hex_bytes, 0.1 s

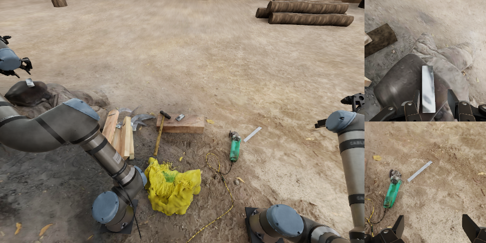R 703 544 450, 2 89 45, 100 1 -6, 88. L -858 444 718, -34 86 38, 74 0 68, 46. Camera 1096, 1 75 66, 100 -2 0

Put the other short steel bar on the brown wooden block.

80080080080080080000080B7F18548007E780179E
